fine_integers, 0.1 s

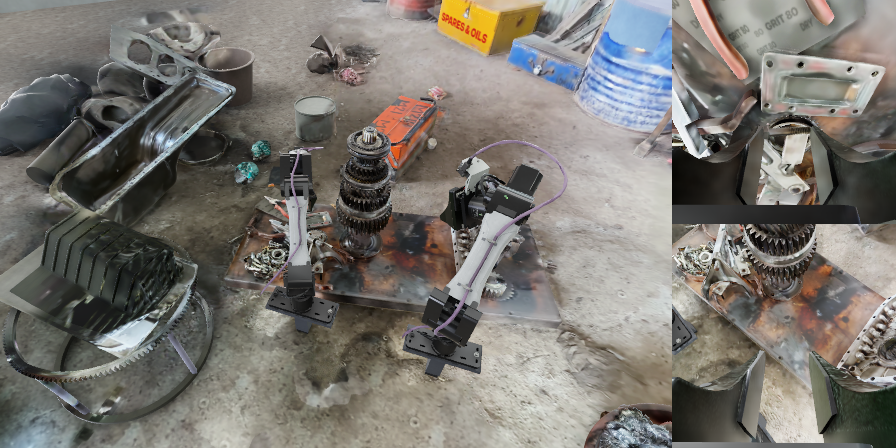R 182 -137 446, 58 68 -46, 76 -65 0, 41. L 431 379 76, 11 8 -99, 65 -76 1, 44. Camera -552 -68 1095, 67 21 -72, 31 -95 1
18219,-13655,44595,-21465,-9902,-13127,4070,43103,37851,7585,-29030,-10838,-2080,4364

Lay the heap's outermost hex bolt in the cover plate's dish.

18209,-13633,44606,-21461,-9900,-13123,4172,44272,37514,7053,-28584,-11369,-2167,2977
